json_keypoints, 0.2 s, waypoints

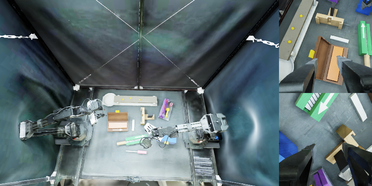R 6 -87 129, 17 27 -95, 60 74 32, 41. L 93 226 301, 26 -71 -65, -94 -34 -1, 30. Camera -218 -1 1239, 44 -1 -90, 2 -100 2
{"right": {"points": [-14.6, -120.3, 242.6, -12.5, -109.8, 119.3, 24.0, -64.9, 138.8]}, "left": {"points": [61.8, 311.9, 379.1, 69.6, 218.0, 300.7, 116.6, 234.8, 301.2]}}

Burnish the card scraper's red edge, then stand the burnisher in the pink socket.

{"right": {"points": [-21.0, -113.5, 249.0, -13.8, -100.3, 126.0, 13.0, -49.1, 148.7]}, "left": {"points": [61.7, 311.8, 379.2, 69.7, 218.0, 300.8, 116.4, 234.8, 301.2]}}
